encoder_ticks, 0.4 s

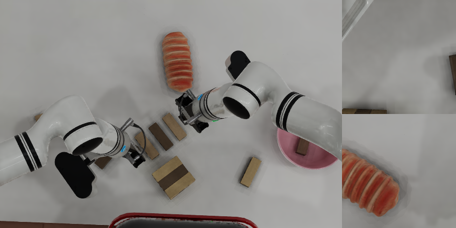R joints 66 106 -155 -53 80 43 104, 362 -5 41, 10 29 -95, -74 -61 -26, 0. L joints -37 -101 137 85 -49 -66 -190, 280 99 39, 7 -21 -98, 77 64 -8, 0. Camera 104 15 1061, 25 1 -97, 4 -100 0
2799,3257,290,1442,2958,2537,3234,0,1627,898,3612,3013,1494,1297,-108,0

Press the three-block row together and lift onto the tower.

2794,3274,291,1473,2965,2529,3206,0,1634,884,3607,2988,1497,1308,-87,0
